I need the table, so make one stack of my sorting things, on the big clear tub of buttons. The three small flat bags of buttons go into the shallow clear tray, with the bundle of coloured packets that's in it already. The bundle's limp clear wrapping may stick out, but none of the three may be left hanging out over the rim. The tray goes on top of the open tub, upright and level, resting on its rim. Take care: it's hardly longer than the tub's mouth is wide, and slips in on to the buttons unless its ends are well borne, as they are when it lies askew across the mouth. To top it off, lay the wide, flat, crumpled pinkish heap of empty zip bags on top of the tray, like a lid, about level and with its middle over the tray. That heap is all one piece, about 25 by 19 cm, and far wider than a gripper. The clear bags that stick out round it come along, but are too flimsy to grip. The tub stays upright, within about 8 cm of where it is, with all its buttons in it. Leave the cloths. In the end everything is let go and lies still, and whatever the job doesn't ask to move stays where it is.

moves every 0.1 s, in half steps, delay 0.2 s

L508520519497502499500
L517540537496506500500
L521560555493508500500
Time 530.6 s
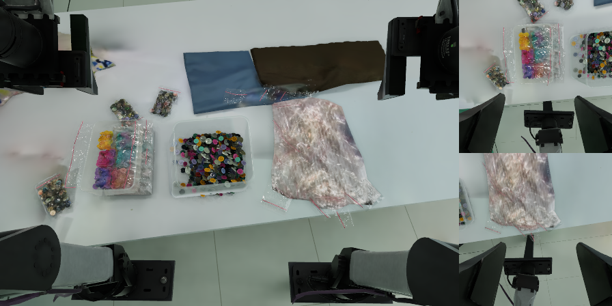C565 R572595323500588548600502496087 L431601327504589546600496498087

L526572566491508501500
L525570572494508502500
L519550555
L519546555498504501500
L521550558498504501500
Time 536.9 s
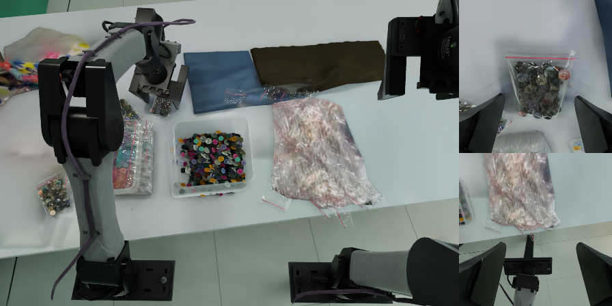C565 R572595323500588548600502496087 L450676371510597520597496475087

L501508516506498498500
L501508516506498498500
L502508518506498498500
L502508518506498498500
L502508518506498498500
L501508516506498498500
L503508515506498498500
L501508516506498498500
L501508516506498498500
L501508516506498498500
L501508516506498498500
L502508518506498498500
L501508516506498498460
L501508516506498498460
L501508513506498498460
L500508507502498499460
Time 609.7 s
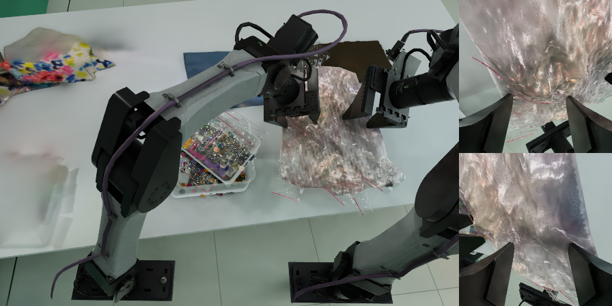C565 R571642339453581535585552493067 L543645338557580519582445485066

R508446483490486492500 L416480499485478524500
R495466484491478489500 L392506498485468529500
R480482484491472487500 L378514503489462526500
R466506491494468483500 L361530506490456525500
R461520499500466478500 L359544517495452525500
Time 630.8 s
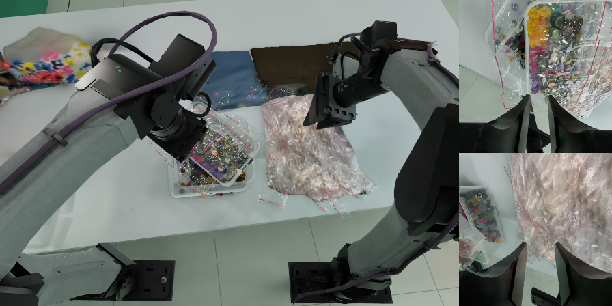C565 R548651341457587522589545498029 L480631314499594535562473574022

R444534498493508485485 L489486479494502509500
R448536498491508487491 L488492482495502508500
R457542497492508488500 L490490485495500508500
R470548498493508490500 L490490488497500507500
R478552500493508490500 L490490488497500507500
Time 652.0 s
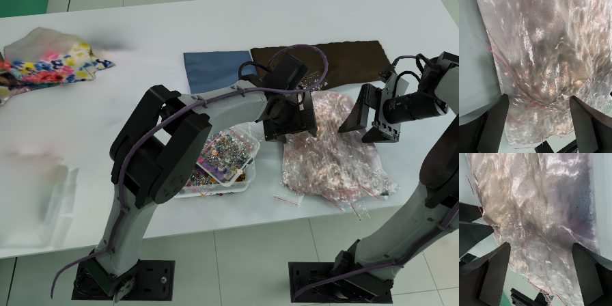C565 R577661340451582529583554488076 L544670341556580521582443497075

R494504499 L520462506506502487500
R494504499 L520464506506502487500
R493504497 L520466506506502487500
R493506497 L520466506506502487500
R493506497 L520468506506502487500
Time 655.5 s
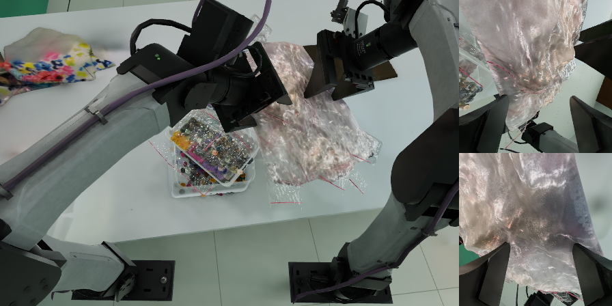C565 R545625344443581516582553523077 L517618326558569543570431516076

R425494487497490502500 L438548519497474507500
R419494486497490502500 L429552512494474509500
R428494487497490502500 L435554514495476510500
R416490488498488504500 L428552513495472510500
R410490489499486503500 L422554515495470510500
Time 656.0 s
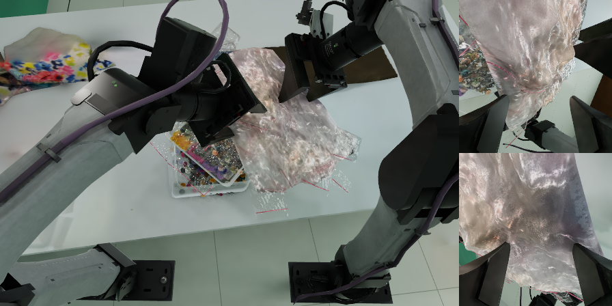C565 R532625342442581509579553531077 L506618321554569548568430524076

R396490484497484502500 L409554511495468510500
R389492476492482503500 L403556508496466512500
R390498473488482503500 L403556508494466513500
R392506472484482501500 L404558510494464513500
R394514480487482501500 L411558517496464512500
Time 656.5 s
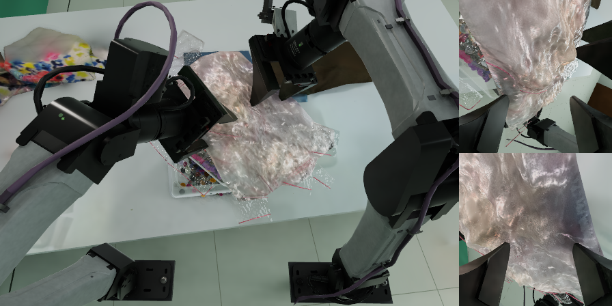C565 R517622339442581505575551543077 L493617316549568555563429531076

R398520485489484502500 L418560524499466510500
R422538486489490502500 L440568536503472508500
R442552488489496502500 L458576549506478506500
R460558490491500504500 L473578553507484507500
R468564495492502503500 L480570558509486506500
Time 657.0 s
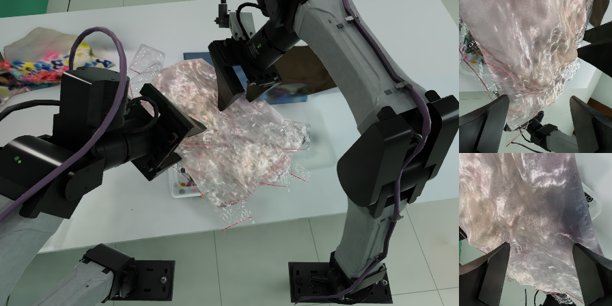C565 R502624338442581497569551552077 L481621312542567561559429539076

R469554496496502505500 L485556557510488505500
R470544498 L484552560512488504500
R468528499500500507500 L484536560515488505500
R470512498502498506500 L486524559517488504500
R470504498502498506500 L486514559517488504500
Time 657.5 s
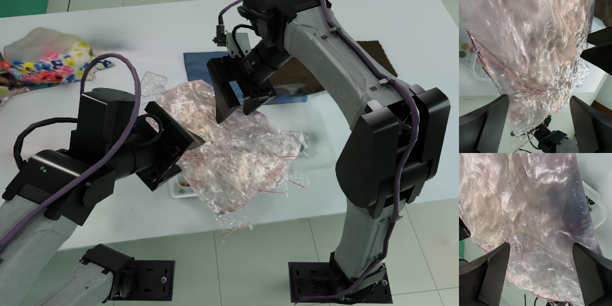C565 R501634337443582494570553548077 L480632311540570559559431542076

R471504495502498506500 L485512557515488505500
R483508504502498506504 L473518551515488505505
R493510512502498506500 L462524541515488505505
R503514519502498506508 L455530529514490503509
R517518530502498503505 L445536519512490507506
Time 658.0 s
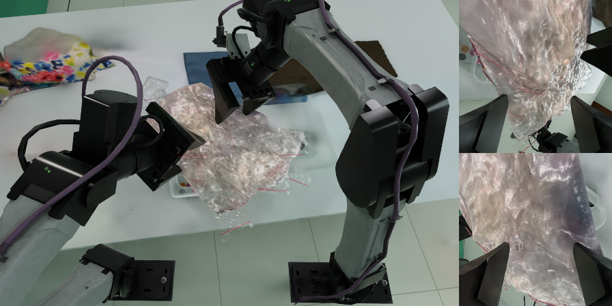C565 R500634338442581494570553548080 L479632312540569560559430541079

R534520542 L441536507508492509500
R549524554506500494500 L435542495500492512500
R552508562516500495500 L436524486500494519500
R558494567524502494500 L439514480499494527500
R554470565536502496500 L444494476498494534500
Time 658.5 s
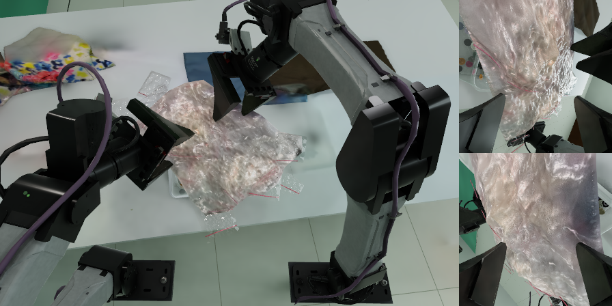C565 R500631337435575489563563546087 L474627314542558570552421533086

R551450565542502499500 L444474479499490539500
R546446561544502498500 L441480483496488538500
R546440556545502500500 L440502484492484539500
R541462552541502493500 L441540490482482535500
R538488547533502488500 L446566494476482532500
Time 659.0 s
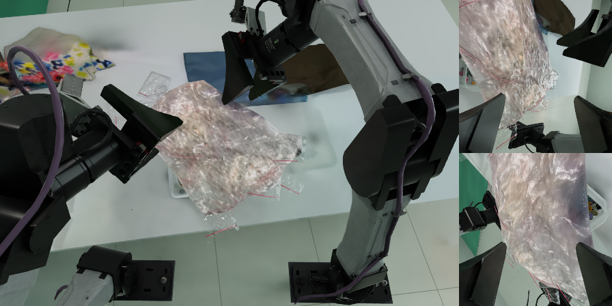C565 R504621341428569494558565549087 L472609311542545578557419516086

R536510548528504484500 L450578499474482529500
R534518549527504483500 L451576501475482528500
R535518551527504483500 L452572503477482527500
R535518551527506483500 L454570503477482527500
R533518550525506484500 L459566503479484523500
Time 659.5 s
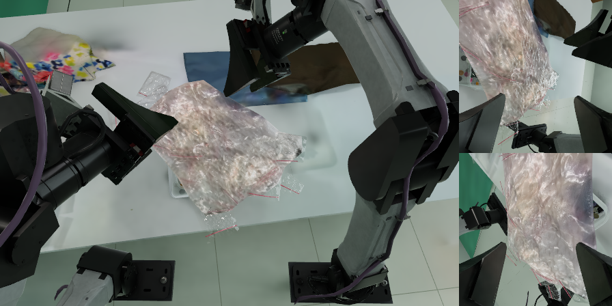C565 R505616341425566496555565553087 L470607309540546579560421516086

R528516544522506483500 L468556502480488517500
R521516536520504483500 L477544501486490511500
R516512528515504486500 L484526501490494507500
R510508520510504489500 L493512500
R506504513506504494500
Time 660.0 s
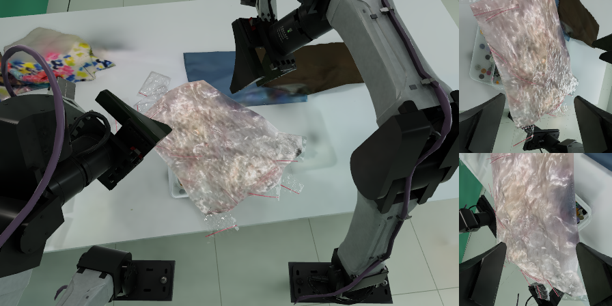C565 R508617345428569502558559557087 L465614309530557577566430526086

R504502507
L503496501
L503496501
L503496501
R498498497 L503496501
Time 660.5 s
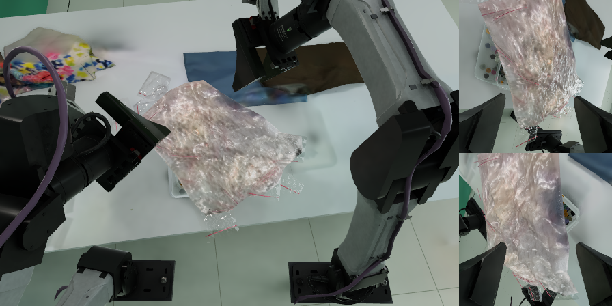C565 R509618347431572506561554558087 L464616309528558576567431528086

L503496501
L501496502
hold
hold
hold
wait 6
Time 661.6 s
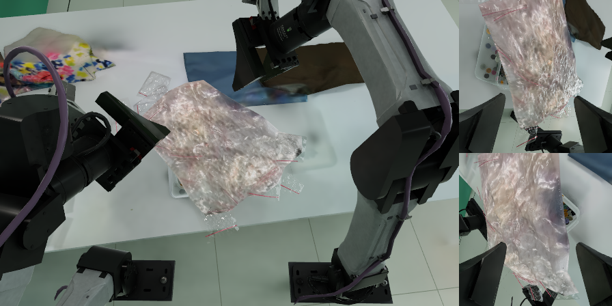C565 R509618347431572506561554558087 L464616309528558576567431528086

hold
hold
hold
hold
hold
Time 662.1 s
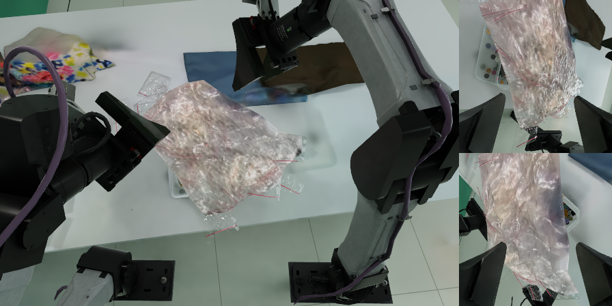C565 R509617347431572506561554558087 L464616309528558576567431528086

done
